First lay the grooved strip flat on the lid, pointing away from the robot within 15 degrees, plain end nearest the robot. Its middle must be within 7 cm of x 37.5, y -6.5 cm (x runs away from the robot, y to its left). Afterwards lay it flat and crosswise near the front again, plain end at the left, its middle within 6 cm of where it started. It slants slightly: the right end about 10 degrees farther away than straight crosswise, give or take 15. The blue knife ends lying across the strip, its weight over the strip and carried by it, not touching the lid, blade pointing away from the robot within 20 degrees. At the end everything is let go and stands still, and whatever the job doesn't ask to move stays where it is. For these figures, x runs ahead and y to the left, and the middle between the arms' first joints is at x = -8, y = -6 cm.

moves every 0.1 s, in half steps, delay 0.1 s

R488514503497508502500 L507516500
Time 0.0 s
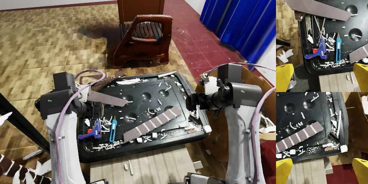C551 R563630336496586551600501505095 L447632330494590543600505504094

R475528506495518503500 L516534499
R458546512492530505500 L525558498500502500488
R451552517490542506500 L531566500502502499488
R467536516496540505500 L522546505506500501493
R471540518496548505500 L523546509508498502491
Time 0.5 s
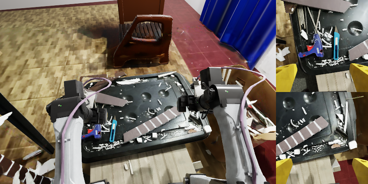C551 R555639337498590545600504496095 L451643328496592538600504501083

R468548520494552506500 L524550511510498501491
R471542518493544504500 L520546509508498502495
R467548519493546504495 L520550509507496500490
R465550520493550504495 L523552514510496501490
R469542515495544503500 L521548510508498502495
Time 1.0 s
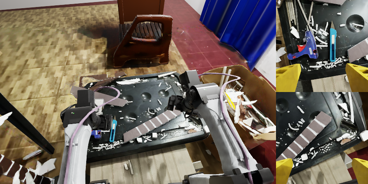C551 R548647340504592539597506475093 L456654328497592538600504499071

R466548517493544504500 L523550509507498500491
R466550517493548504500 L525552513510498501491
R468544513494542502500 L521546510509498499495
R464552514492544503494 L523546509507498500491
R463556512490548504494 L520542513510496501491
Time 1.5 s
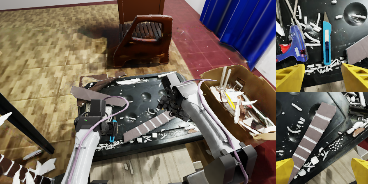C551 R538658343510595530587506451089 L463668327498593536600503496056

R470546509492542503500 L516534514510496501494
R467554511489544502500 L514528510507496500500
R464558511490546504500 L509516514509496499500
R470548509492538503500 L505512511507496500500
R466552510493540504494 L504508507506496501500
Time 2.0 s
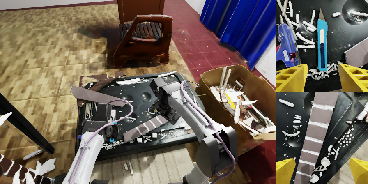C551 R530669345514597520573504431085 L466675328498593538600503496048

R467550507492540505494 L499502506
R467550504492538505500 L499500506
R471548502490532504500 L497502502
R478538502493526504500
R482532502495522503500
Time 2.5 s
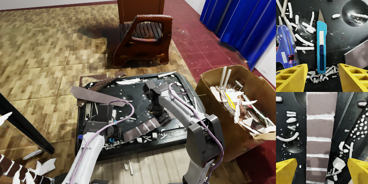C551 R525679348514598513557503418080 L466676328498592539600504497048

R486528500494518502500
R488528496493514500500
R493522493494508499500
R495518492494506499500
R496520490495504496500
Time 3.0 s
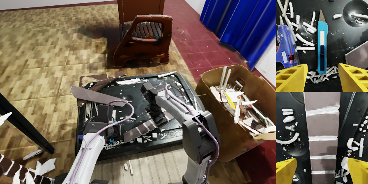C551 R522684349512599511549504413080 L466676328497592540600504498048

R496522490495502496500
R498528489492500495500
R501524490492500495500
R501518490492500495500
R502512489494500494500
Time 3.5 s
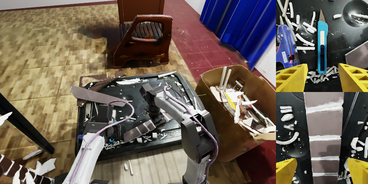C551 R521686349512599511548504413080 L466676328497592540600504498048

R504510488494500494500
R504510488494500494500
R506510487492500495500
R506510487494500494500
R507506489494500494500
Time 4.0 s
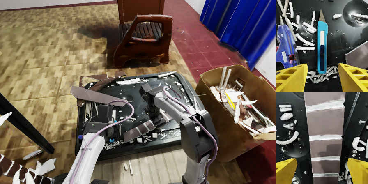C551 R520687349512599511548504413080 L466676328497592540600504498048

R505502490495500496500
R506500494
R504498500
R503498501
R502498503
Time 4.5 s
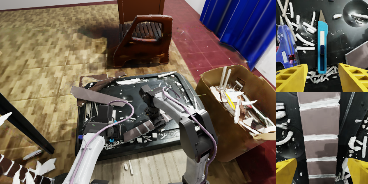C551 R521688348513599508548500413080 L466676328497592540600504498048

R502498503
R500498504
R500498504
R499498503
hold
R499498503
R499498503
R499498503
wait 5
R497510502
R497520502
R497524502500502500500
R497530499
R500532496
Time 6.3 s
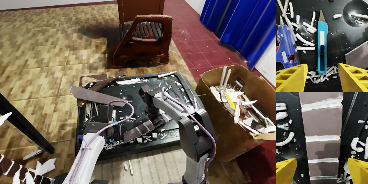C551 R521689348514599509548501412080 L466676328497592540600504498048

R501532494
R500530496
R498528497
R498526497
R498524494
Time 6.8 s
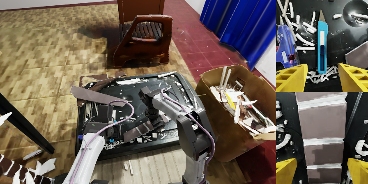C551 R520693349514599508548501412080 L466676328497592540600504498048

R500520493
R500516493
R500514493
R500512493
R500510493
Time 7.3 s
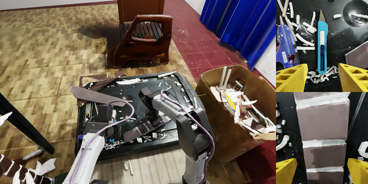C551 R520694349514599508547501412080 L466676328497592540600504498048

R498506497
hold
hold
hold
hold
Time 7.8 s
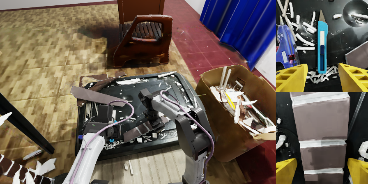C551 R520695348514599508548500412080 L466676328497592540600504498048

R502500499500500500495
R502500499500500500495
R502500499500500500492
R500500500500500500492
R500500500501500502492
R499498503503500501492
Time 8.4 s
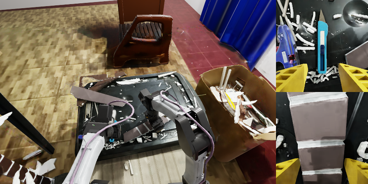C551 R521695348514599507548499412069 L466676328497592540600504498048

R498498504503500501492
R498498504503500501492
R496498505504500502492
R497498507504500502492
R497498507504500502495
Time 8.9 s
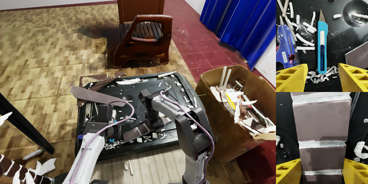C551 R521696347515599506548498412059 L466676328497592540600504498048

R497498507504500502495
R495480508504500502506
R494462509
R486444526504486502500
R476428541504470502500
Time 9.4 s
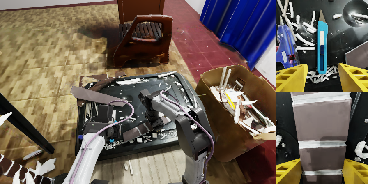C551 R520694348515599507548499412059 L466676328497592540600504498048

R468438554500456500500
R467462556493448497500
R480488532489458493500
R480498532487460491500
R474496538489458493500
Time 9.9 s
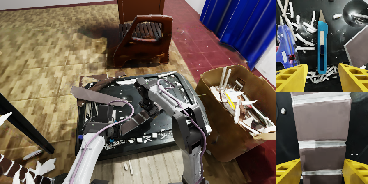C551 R513685361510598516564506423059 L466676328497592540600504498048

R471492544492462495500
R467494549493458497500
R468496546491454496500
R472494539491460496500
R474498533489456498500
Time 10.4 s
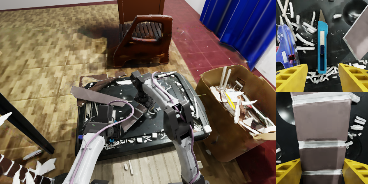C551 R506685374508598518580505440059 L466676328497592540600504498048

R477500527488452496500
R480498520489446498500
R486500509488444496500
R499510487485442495500
R500514486489440498500
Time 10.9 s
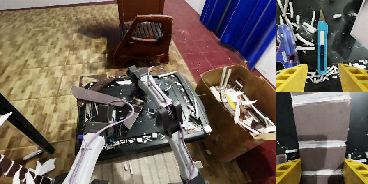C551 R501685382505598519594503465059 L466676328497592540600504498048

R504528483490440499500 L499514503
R497518492496440505500 L500530507
R491492508506456510500 L499550513500502500500
R489482512508470512500 L497556518
R495486510506484510500 L498548523
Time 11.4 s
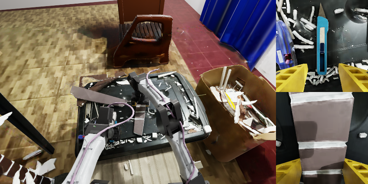C551 R501695377504599512600497493059 L466680328497592538600504498048

R500490507504490507500 L497536525506504498500
R503492505503492505500 L497526528509504499500
R505496504502494503500 L497524525507504500500
R506496501 L500522522506504498500
R507498500 L498520520
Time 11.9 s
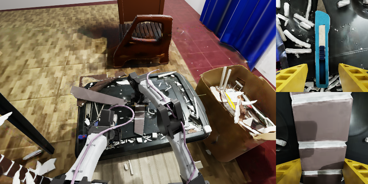C551 R500696378500599514600500498059 L466689329497593538600504497048

R509498499 L499518517
R508500497 L498518515
R510500496 L497518514
R511500495 L498516511
R511500495 L498514511
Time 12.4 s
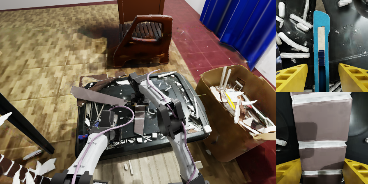C551 R500696378499599516600501498059 L466692331498592539600504496048

R511500495496496500525 L498510511
R510500494496496500525 L496508509
R511498495496496500516 L498506508
R507498496 L497506507
R506498494 L499506506
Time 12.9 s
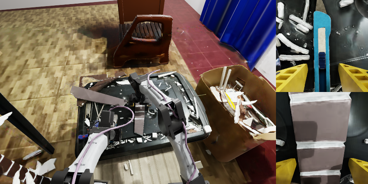C551 R500696378499599516600501500083 L466692331498592539600504496048

R504498495 L499506506
R502498496 L498506504
R502496496 L499504503
R502496496
R502496496 L499504498
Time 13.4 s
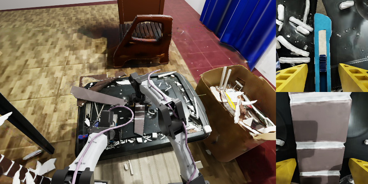C551 R501696378498599515600501501083 L465693332498591540600504496048

R502498496 L500504496
R502496496 L500504496
R502498496 L500504496
L500504496
L500504496
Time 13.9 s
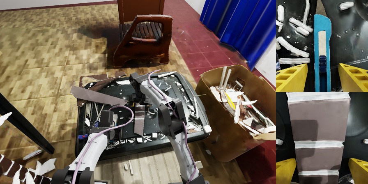C551 R501696378498599515600502501083 L466693332499591541600503496048

L500504496
L500504496
L500504496
R500498500502500499495 L500504496498500501495
R500498500502500499495 L500504496498500501495
R498498501502500499490 L500504496498500501490
R499498503503500501490 L497504495497500502490
R498498504503500501490 L495502496498498504490
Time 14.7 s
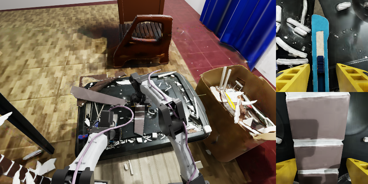C551 R501696377498599514600502501073 L466693333501591541600502495039

R499498506503500501490 L494502494498498504490
R497498507503500501490 L492502495496498505490
R497498507503500501490 L492502495496498505490
R497498507503500501490 L492502495496498505490
R497498507503500501490 L494502494498498504490
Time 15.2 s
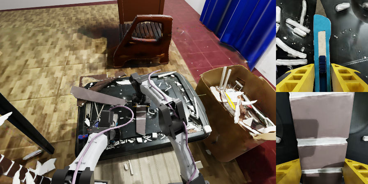C551 R501696377499599514600501501059 L467693333501591541600502494024

R497498507503500501495 L494502494498498504495
R497498507503500501495 L494502494498498504495
R498480504503500501495 L494488494496498505495
R499462503502500499505 L494474494498498504505
R507446489503516501500 L494442494498494504500
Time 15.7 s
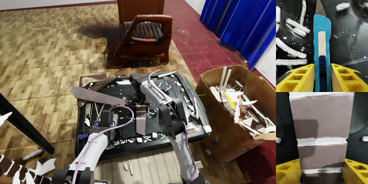C551 R501695377499599515600501500058 L466693332500591541600502495023

R514442474500532500500 L498412497498492501500
R528458447496544500500 L509388506503488498500
R535460433497550499500 L520374516510482496500
R527470445498538501500 L520404513510486496500
R527476450504540502500 L527424509507484496500
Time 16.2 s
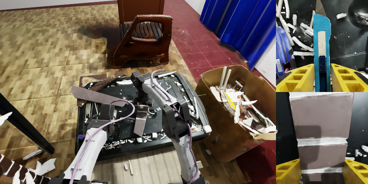C551 R505688373502599514599500484058 L466682332495593537600506499024

R531488445504544502500 L532436506504482495500
R527496452501536502500 L528444511507486496500
R527490452505538504500 L528450518510488494500
R528490451508542505500 L524460516510486494500
R525494453507534503500 L520464516508488495500
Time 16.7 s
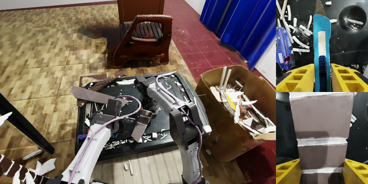C551 R511686362506599512593499462058 L471674332493593536600506504024

R526490455507540503500 L517462520511492495500
R526492455507544503500 L511464521513494494500
R529498448503550501500 L508466521513496494500
R527496452503554501500 L510466520513496494500
R517496470504556500500 L510466520513498494500
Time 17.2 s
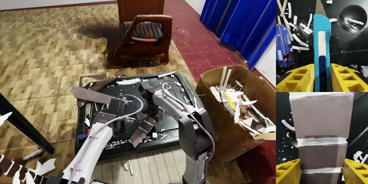C551 R519686351509599511579499439058 L472674331491594534599507508024

R512498481503556501500 L509470518513498494500
R507506489502558499500 L506478513508500495500
R505514490500558500500 L504486507507500496500
R505528490499558498500 L504488507505500497500
R505540490496554498500 L505492504
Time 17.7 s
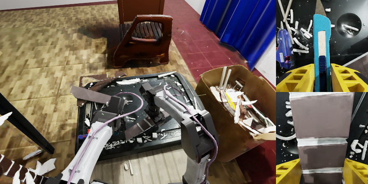C551 R520685350511599511554503416058 L473670333492592537599505509024

R505542490495542496500 L505496504
R504546491492526495500 L504498502
R504546491494514494500
R504544491494508494500
R504542491495504496500
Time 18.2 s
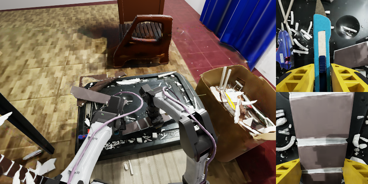C551 R521689349513599509537504407058 L473670334492592539599504510024

R502542492495502496500
R502536492495502496500
R501532494493502497500
R501530494492502495500
R501530494492500495500
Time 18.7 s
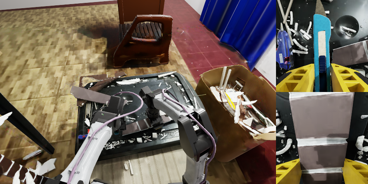C551 R521692350513599509535504407058 L473670334493592539599504509024

R500528493492500495500
R500524496495500496500
R500522496495500496500
R501522494493500497518
R500522493492500495518
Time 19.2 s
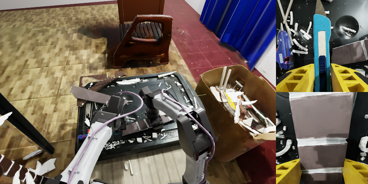C551 R521693350513599509535504406061 L473670334493592539599504509024

R502520492492500495512
R502520492492500495500
R500518493493500497500
R501516494495500496500
R501508494
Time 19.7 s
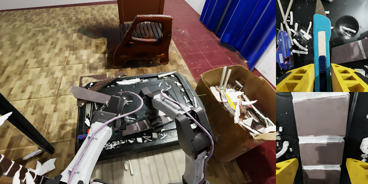C551 R521695350514599507535502406075 L473670334493592539599504509024

R500502496
R500502496
R500504496
R500504496
R500502496
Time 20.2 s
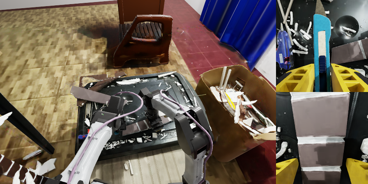C551 R521695350515599507535502406075 L473670334493592539599504509024

R500502496
R500504496
R501504497
R501502497
R501502497
R501502497
R501502497
R501502497
R501502497
R501502497
R501502497
R501502497
R501502497
R501484497
R501466497
R509438504
R517410515
R519408519507500503500
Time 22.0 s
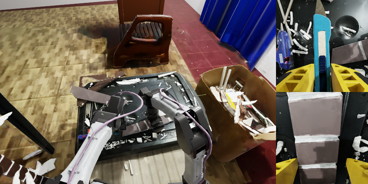C551 R521693348516599503535497406075 L473670334493592539599504509024

R544418522507500503500 L510502501
R567424526507500503500 L521504503
R581426531509500504500 L529506505
R585426536512498504500 L542510511
R581430538514494503500 L553514516499492503500
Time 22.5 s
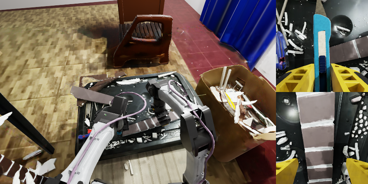C551 R531684352517599499533494406075 L477669334495592539600503507024

R582432540515492505500 L559518519499492503500
R582434540517492504500 L565518520499488503500
R582438540515492502500 L568518521501486502500
R576440537515492502500 L571516522502486503500
R566446536514492500500 L571522522502486503500
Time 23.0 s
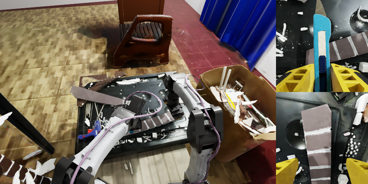C551 R547678358515599500532495405075 L493671336496592539600503505024

R559456534512492500500 L569526523500486504500
R552464529509494499500 L563530521500486504500
R547472525509494499500 L550546518500486504500
R540474522509496499500 L535554514500488504500
R532472520509496499500 L519554512502488506500
